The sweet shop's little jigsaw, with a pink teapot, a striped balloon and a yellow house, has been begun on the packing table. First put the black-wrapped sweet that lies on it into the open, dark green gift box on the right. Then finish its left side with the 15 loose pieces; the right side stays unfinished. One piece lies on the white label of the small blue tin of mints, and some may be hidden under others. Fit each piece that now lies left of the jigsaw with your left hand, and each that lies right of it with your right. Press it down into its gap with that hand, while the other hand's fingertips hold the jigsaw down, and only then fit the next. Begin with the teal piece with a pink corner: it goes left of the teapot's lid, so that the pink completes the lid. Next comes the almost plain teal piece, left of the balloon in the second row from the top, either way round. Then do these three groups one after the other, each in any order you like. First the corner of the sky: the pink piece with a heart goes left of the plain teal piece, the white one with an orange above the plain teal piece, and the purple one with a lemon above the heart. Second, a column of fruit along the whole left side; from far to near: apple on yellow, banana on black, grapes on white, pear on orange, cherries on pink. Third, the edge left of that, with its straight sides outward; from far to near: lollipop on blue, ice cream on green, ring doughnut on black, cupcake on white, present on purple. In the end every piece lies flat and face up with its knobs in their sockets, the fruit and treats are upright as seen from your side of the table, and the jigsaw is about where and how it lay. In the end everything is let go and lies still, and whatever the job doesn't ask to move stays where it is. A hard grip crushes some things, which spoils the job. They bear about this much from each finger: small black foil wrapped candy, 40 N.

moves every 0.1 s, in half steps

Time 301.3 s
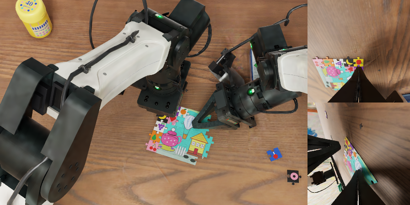C567 R507711329419557486556582507000 L495709337503600502534498594000

R531564478492502470500 L502496505
R531564478492502470500 L502496505
R532564479492502470500
R532564479492502470500
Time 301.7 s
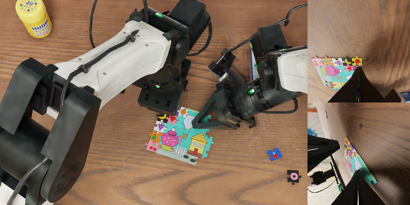C567 R507711329419557486556582507000 L496708338503600502534497594000

R532564479492502470500
R531564478492502470500
R531564478492502470500
R532564479492502470500 L503508502503500499500
R532564479492502470500 L504516505504500498500
R532564479492502470500 L500522500
R531564478491502472500 L493530492496500502500
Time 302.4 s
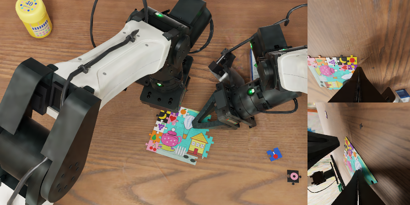C567 R507711329419557486556582507000 L497708340505600506534493594000

R531564478492502470500 L487536483492500507500
R531564478492502470500 L486540480491500508500
R531564478492502470500 L486542480489500507500
R532564479492502470500 L484546479489500507500
R532564479491502472500 L484546479489500507500
R531564478492502470500 L485548478488500509500
R531564478492502470500 L479560468484500512500
R531564478492502470500 L473574459480500514500
R531564478492502470500 L463592447474500517500
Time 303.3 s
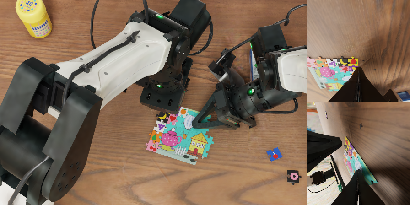C567 R507711329419557486556582507000 L496710339504600504534495594000

R532564479492502470500 L457604439469500522500
R532564479492502470500 L463588447474500517500
R532562479492502470500 L470574455479500516500
R531564478492502470500 L470574455479500516500
R531564478492502470500 L467574456479500516500
R531564478492502470500 L469574457479500516500
R532564479492502470500 L469574457479500516500
R532564479492502470500 L469574457480500514500
R532564479492502470500 L469574457480500514500
R531564478492502470500 L468574454478500515500
R531564478492502470500 L484530479492500507500
R531564478492502470500 L504484505504500498500
R532564479492502470500 L505478507506500497500
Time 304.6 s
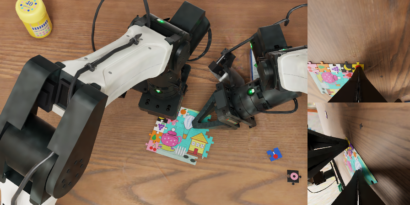C567 R507711329419557486556582507000 L495712337502600501534498594000

R532564479492502470500 L506470510507500495500
R532564479492502470500 L492456507506504497500
R531564478492502470500 L476446502505510498500
R531564478492502470500 L426460488503526502500
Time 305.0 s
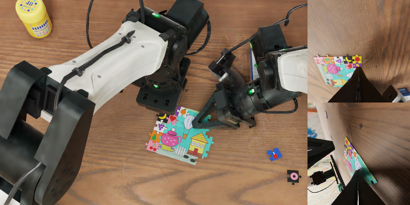C567 R507711329419557486556582507000 L495704338505600505535493593000

R532564479492502470500 L379478482504538505500
R532564479492502470500 L341504465499548511539
R532564479492502470500 L335518459498556512539
R531564478492502470500 L339520455498562512522
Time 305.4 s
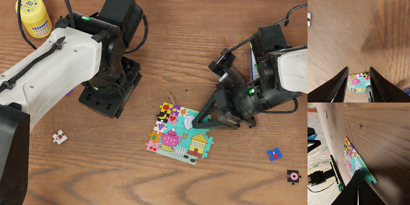C567 R507711329419557486556582507000 L470701334504600507550492587038

R531564478492502470500 L342518454499566513500
R532564479492502470500 L362522456499564511500
R532564479492502470500 L379528459497560510500
R532564479492502470500 L422542463495548509500
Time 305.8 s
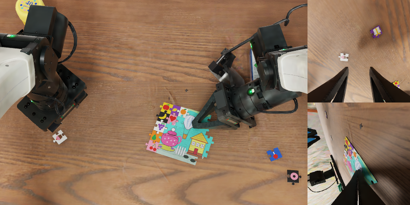C567 R507711329419557486556582507000 L448701330502600508568493573038

R531564478492502470500 L455552465494538506500
R531564478492502470500 L482544471494526503500
R531564478492502470500 L489532475492516502500
R532564479492502470500 L493524480494510503500
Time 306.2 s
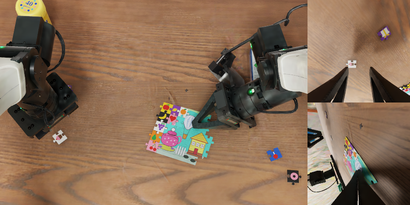C567 R507711329419557486556582507000 L445704329501600508576494565038

R532564479492502470500 L493524480495506502500
R532564479492502470500 L493524480493506501500
R531564478491502472500 L493522480493504501500
R531564478492502470500 L494518485495504502500
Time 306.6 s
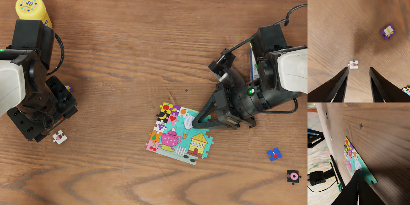C567 R507711329419557486556582507000 L444706327501600507577495563038

R531564478492502470500 L497514489
R531564478492502470500 L499510493
R531564478491502472500 L499506497
R532564479492502470500 L498504499
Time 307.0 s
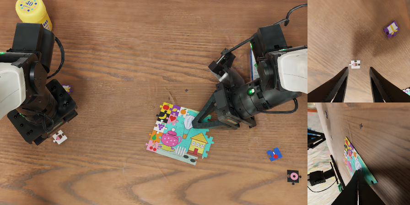C567 R507711329419557486556582507000 L444707326501600506578495563038

R531564478492502470500 L500504500
R531564478492502470500 L500504500
R532564479492502470500 L500504500
R532564479492502470500
R531564478492502470500
R531564478492502470500
R531564478491502472500
R532564479492502470500 L498514495496500500500
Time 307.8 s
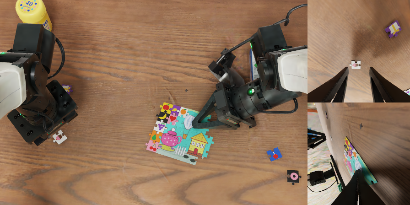C567 R507711329419557486556582507000 L444707326501600505578496563038

R531564478492502470500 L497528489488500500500
R531564478492502470500 L497532485486502501500
R532564479492502470500 L497528485488502500500
R532564479492502470500 L497518489493502501500
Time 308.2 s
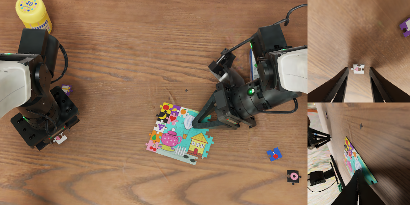C567 R507711329419557486556582507000 L443712324500600499578500563038

R532564479492502470500 L499516490493500501500
R531564478492502470500 L498512492
R531564478492502470500 L498508495
R531564478492502470500 L498508495
R532564479491502472500 L498508495
R532564479492502470500 L498508495
R531564478492502470500 L498508495
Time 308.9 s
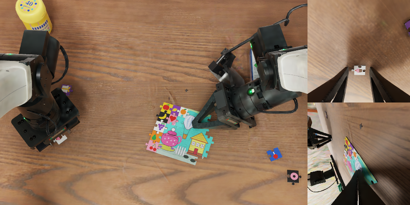C567 R507711329419557486556582507000 L443713324500600498578501562038

R531564478492502470500 L498506495496500500479
R531564478492502470500 L498504495497500501479
R532564479492502470500 L497504494497500501489
R532564479492502470500 L497504494497500501495
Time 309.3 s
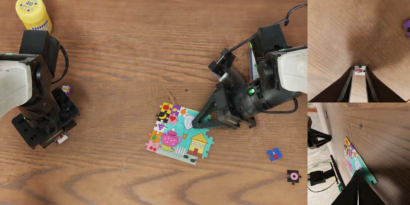C567 R507711329419557486556582507000 L443713324501600498578501562023

R532564479491502472500 L497504494497500501495
R531564478492502470500 L497504494497500501495
R531564478492502470500 L497504494497500501505
R531564478492502470500 L497504494
R531564478491502472500 L498504495
R531564478491502472500 L498504495
R531564478492502470500 L499494502502500501500
R531564478492502470500 L501486507505500498500
R531564478492502470500 L500476512510500499500
R531564478491502472500 L500466516514500499500
R532564479492502470500 L508452518512512500500
R531564478492502470500 L518440522512524500500
R531564478491502472500 L541442525512558500500
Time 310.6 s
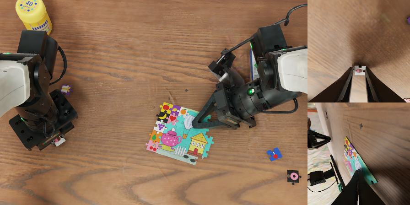C567 R507711329419557486556582507000 L443711322500600496582503558023

R531564478492502470500 L559442538514588499500
R531564478492502470500 L574450535513610498500
R531564478492502470500 L576458532508620498500
R532564479492502470500 L577466527506624497500
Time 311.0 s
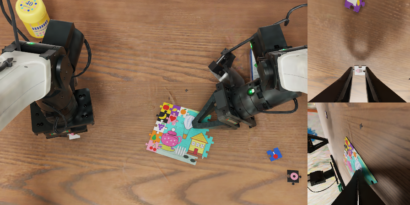C567 R507711329419557486556582507000 L452707324499600497599502510023

R532564479492502470500 L576474524504626498500
R532564479492502470500 L576478520502626497500
R531564478492502470500 L578478521501626494500
R531564478492502470500 L580478520501628494500
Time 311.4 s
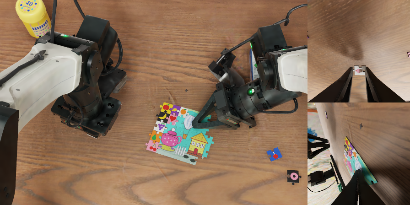C567 R507711329419557486556582507000 L462707325497600494587500450023

R531564478492502470500 L581478518500628491500
R532564479492502470500 L582478517499628490500
R532564479492502470500 L582478517500628488500
R532564479492502470500 L585478516499628486500
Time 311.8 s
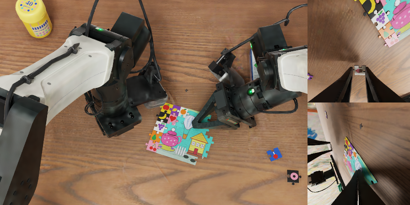C567 R507711329419557486556582507000 L472707325494599491541494409023

R531564478492502470500 L586478514497628485500
R531564478492502470500 L578482512497618485500
R532564479492502470500 L573488509497606485500
R532564479492502470500 L559498506499578486500
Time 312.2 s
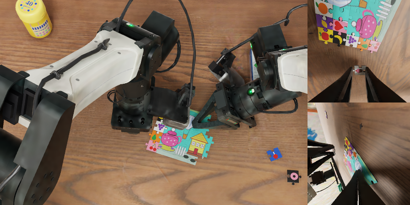C567 R507711329419557486556582507000 L480708326492599490486489402023

R532564479492502470500 L548506504501552487500
R531564478492502470500 L537502503500530488500
R531564478492502470500 L532498504500518488500
R531564478492502470500 L530498501499510490500
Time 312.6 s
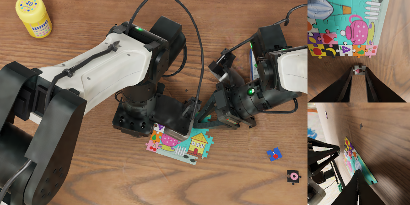C567 R507711329419557486556582507000 L481711326491599489471486405023

R532564479491502472500 L530498501500506491500
R532564479492502470500 L530496503500504491500
R531564478492502470500 L529494502500504491500
R531564478492502470500 L529490502500504491500
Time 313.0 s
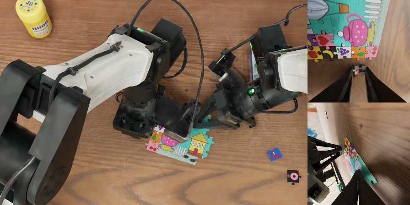C567 R507711329419557486556582507000 L481713325491599488471485406023

R531564478492502470500 L530488503501504489500
R532564479492502470500 L530488503501504489500
R532564479491502472500 L530488503501504489500
R531564478492502470500 L528490504501504489500
R531564478492502470500 L522490506502502492500
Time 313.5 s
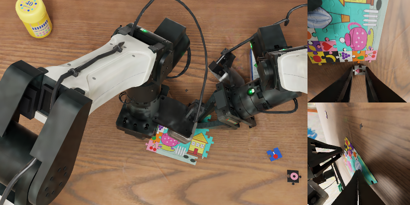C567 R507711329419557486556582507000 L483712325493599488469486406023

R531564478491502472500 L513492505
R532564479492502470500 L507494504
R531564478492502470500 L503496502
R531564478492502470500
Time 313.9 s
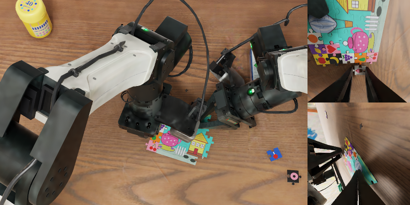C567 R507711329419557486556582507000 L485712326495599488468487406023

R531564478492502470500
R531564478492502470500
R532564479492502470500
R532564479492502470500
R532564479492502470500
R531564478492502470500
R531564478492502470500
R531564478492502470500
R532564479491502472500
R532564479492502470500 L499500502500502500500
R531564478492502470500 L499504502500504500500
R531564478492502470500 L499504502
R531564478492502470500 L498504499
R531564478492502470500 L497504498
R532564479492502470500 L497504498
R532564479492502470500 L497504498
R532564479492502470500 L497504498
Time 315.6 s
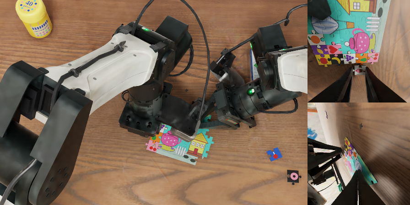C567 R507711329419557486556582507000 L485712326495599488467487406023

R531564478492502470500 L497504498
R531564478492502470500 L497504498
R532564479492502470500 L497504498
R532564479491502472500 L497504498
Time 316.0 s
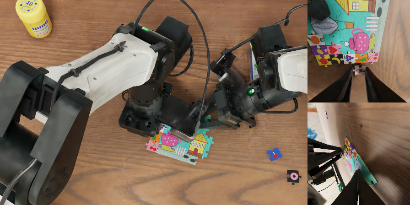C567 R507711329419557486556582507000 L485712326495599488466487407023

R532564479492502470500 L497504498
R531564478492502470500 L497504498
R531564478492502470500 L498504499
R531564478492502470500 L497504498
R531564478492502470500 L498502499
R531564478492502470500 L498502499
R532564479492502470500
R532564479492502470500
R532564479492502470500
R531564478492502470500
R531564478492502470500
R532564479492502470500
R532564479492502470500
R532564479492502470500
R531564478492502470500
R531564478492502470500 L498502499
R531564478492502470500 L497502498499500502500
R532564479492502470500 L497502498
R532564479492502470500
R532564479492502470500
R531564478491502472500
R531564478492502470500
R531564478492502470500
R531564478492502470500
R532564479492502470500
R532564479492502470500 L500498500500500500514
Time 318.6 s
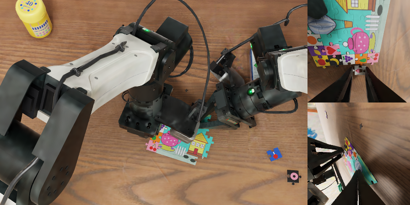C567 R507711329419557486556582507000 L485712326494599488466487407025

R532564479492502470500 L500498500500500500512
R531564478491502472500 L500498500500500500507
R531564478492502470500
R531564478492502470500
R531564478492502470500
R531564478491502472500 L503492502501500498500
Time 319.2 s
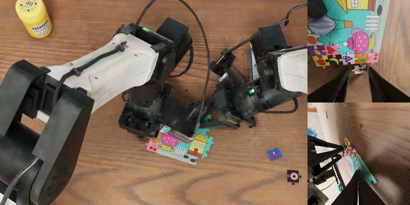C567 R507711329419557486556582507000 L484712326494599488466487407035

R532564479492502470500 L504484505505500496500
R531562478492502470500 L505480507506500497500
R531564478492502470500 L505476507507500495500
R532564479492502470500 L499474511511500497500
R532564479492502470500 L492472514516500500500
R531564478492502470500 L493472512514500499500
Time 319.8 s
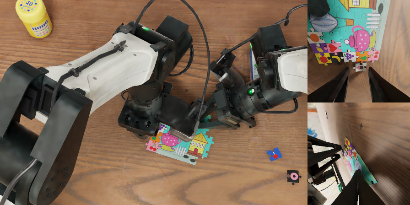C567 R507711329419557486556582507000 L484711327493599490466488407035

R531564478492502470500 L494476506512500500500
R532564479492502470500 L496484500507500499500
R532564479492502470500 L497488498505500498500
R532562479492502470500 L497488498
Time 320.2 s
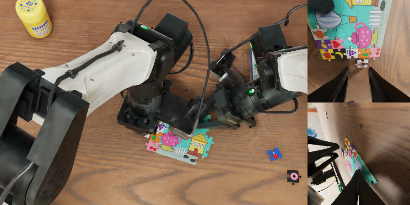C567 R507711329419557486556582507000 L484710328493599492466490406035

R531564478492502470500 L497488498
R531564478492502470500 L498490499
R531564478491502472500 L499494497
R532564479492502470500
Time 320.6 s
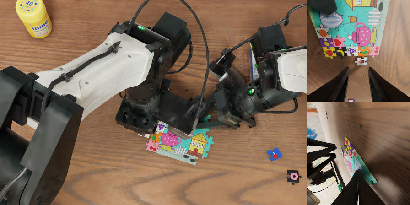C567 R507711329419557486556582507000 L484708327494600494466492406035

R532564479492502470500
R531564478492502470500
R531564478492502470500
R531564478492502470500
R531564478492502470500 L500502500503500499465
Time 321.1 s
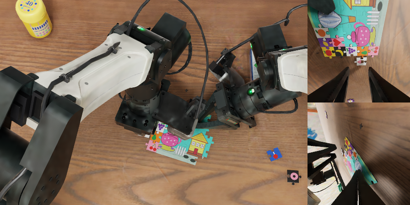C567 R507711329419557486556582507000 L484708327494600494466493406023

R532564479492502470500 L501504503504500498465
R532564479492502470500 L498506499501500498489
R532562479492502470500 L499508497
R531564478492502470500 L498512495497500501500
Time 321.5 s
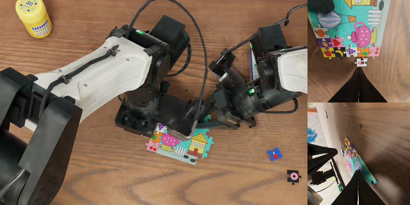C567 R507711329419557486556582507000 L483709327494600495466494406000

R531564478492502470500 L498514495496500502500
R531564478491502472500 L498518495494500503500
R532564479492502470500 L497522494494500503500
R532564479492502470500 L497526494493500505500
R531564478492502470500 L495528493493500505500
R531564478492502470500 L495528493493500505500
R531564478492502470500 L495528493493500505500
R532564479492502470500 L496528491491500504500
R532564479492502470500 L495528493491500504500
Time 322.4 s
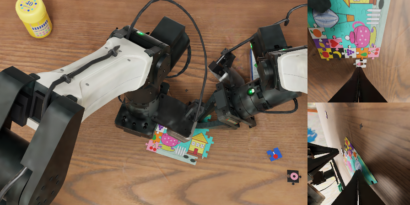C567 R507711329419557486556582507000 L483711327493600494466492406000

R532564479492502470500 L497522494494500503500
R531564478492502470500 L501510498
R531564478492502470500 L501506498
R531564478492502470500 L501506498
R532564479491502472500 L501506498
R532564479491502472500 L500504500
R531564478492502470500 L504502493495500497500
R531564478492502470500 L508498486491498495500
R531564478492502470500 L510494483491498492500
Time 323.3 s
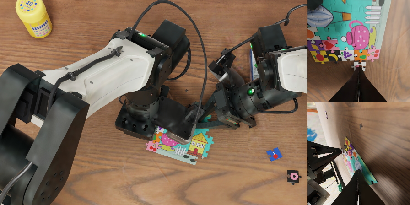C567 R507711329419557486556582507000 L483712326493599492466490406000

R531564478492502470500 L515490481490498490500
R531564478491502472500 L514488483493498489500
R532564479492502470500 L515484490496498491500
R531564478492502470500 L513480493498500492500
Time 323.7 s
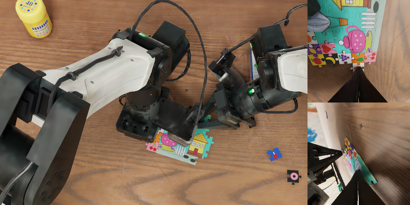C567 R507711329419557486556582507000 L484712325495599489466488407000

R531564478492502470500 L509478496500500491500
R531564478492502470500 L510476499502498492500
R532564479492502470500 L509474500502500492500
R532564479492502470500 L511472501504500493500
R532564479492502470500 L511468501505500491500
R531564478492502470500 L511464504505500491500
R531564478491502472500 L511460504508498491500
R531564478492502470500 L505464507508500493500
R531564478492502470500 L498466512509500496500
R531564478492502470500 L498466512509500496500
R532564479491502472500 L500466512509500496500
R532564479491502472500 L500466512509500496500
R531564478492502470500 L500466512509500496500
R531564478492502470500 L500466512509500496500
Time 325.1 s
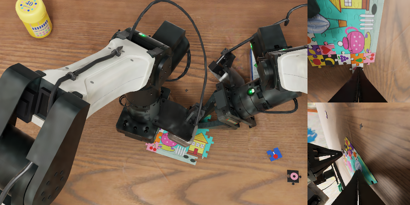C567 R507711329419557486556582507000 L484712324495599489466488407000

R531564478492502470500 L500466512509500496500
R531564478491502472500 L500470509507500495500
R532564479492502470500 L499478506
R531564478492502470500 L498490503
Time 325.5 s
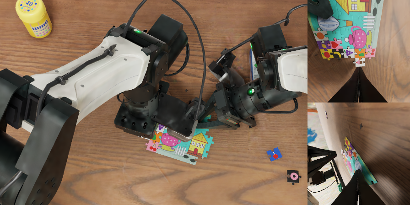C567 R507711329419557486556582507000 L484708326497600493466492406000

R531564478492502470500
R531564478492502470500
R532564479492502470500
R532564479492502470500 L507508504502500497500
R532564479492502470500 L511516504502498492500
R531564478492502470500 L509522500
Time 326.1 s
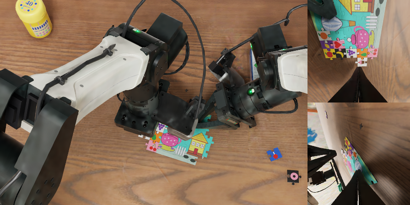C567 R507711329419557486556582507000 L485708327499600495466495406000

R531564478492502470500 L501528489494500499500
R531564478491502472500 L498530483490500501500
R532564479492502470500 L498534483490500501500
R531564478492502470500 L498536483487500502500
R531564478492502470500 L496538482487498502500
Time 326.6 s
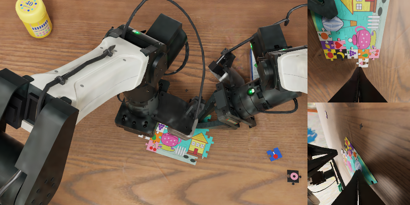C567 R507711329419557486556582507000 L484709327499600495466495406000

R532564479492502470500 L496538482487498502500
R532564479492502470500 L498534483490500501500
R532564479492502470500 L493542475486500504500
R531564478491502472500 L488550468483500506500
R531564478491502472500 L481562460481500510500
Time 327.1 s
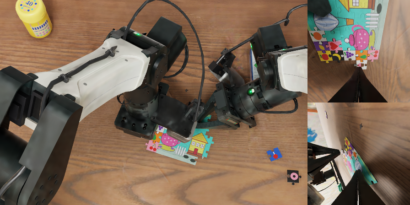C567 R507711329419557486556582507000 L484711326497600492466492406000

R531564478492502470500 L477570455478500511500
R531564478492502470500 L481558464482500508500
R531564478492502470500 L485554466483500509500
R531564478492502470500 L485554466483500509500
R531564478492502470500 L484554468484500507500
R532564479492502470500 L484554468484500507500
R532564479491502472500 L485554466483500509500
R532564479492502470500 L485552466483500509500
R531564478492502470500 L484554468483498509500
R531564478491502472500 L495512488496500502500
R531564478492502470500 L506470510507500495500
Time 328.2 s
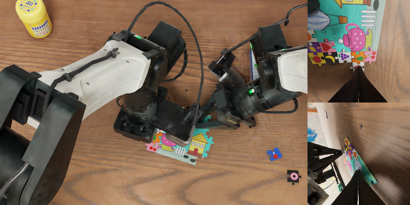C567 R507711329419557486556582507000 L483712325496600491466490406000

R531564478492502470500 L507464511510500494500
R531564478492502470500 L508460514511500493500
R531564478492502470500 L496458519510498494500
R531564478492502470500 L483458522505496498500
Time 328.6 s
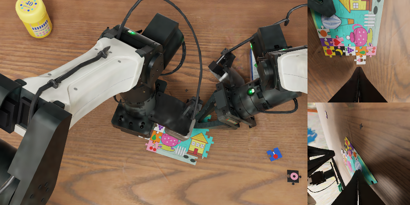C567 R507711329419557486556582507000 L483707326499600495467495406000

R532564479492502470500 L447466546505492498500
R532564479492502470500 L419476569510490499500
R532564479492502470500 L396486579510490499537
R531564478492502470500 L389492578511492501537
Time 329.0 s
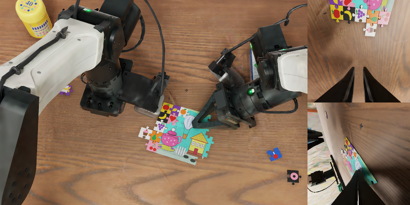C567 R507711329419557486556582507000 L468703336500600497476497403026

R531564478492502470500 L392494577511494501521
R531564478492502470500 L392500577509496500500
R532564479492502470500 L404510568506496501500
R532564479492502470500 L416526558503498502500
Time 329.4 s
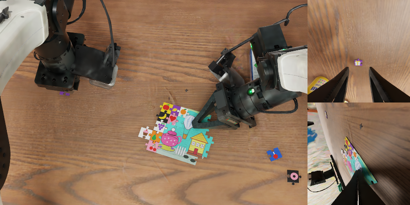C567 R507711329419557486556582507000 L449701347500600504483504402036

R532564479492502470500 L448544535
R532564479492502470500 L474550522
R531564478491502472500 L492542509
R531564478492502470500 L499534502
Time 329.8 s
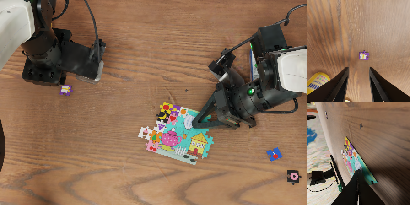C567 R507711329419557486556582507000 L444703351500600506482506402036

R531564478492502470500 L501532498493500501500
R531564478491502472500 L499532497493500501500
R531564478491502472500 L501530498
R531564478492502470500 L501528498
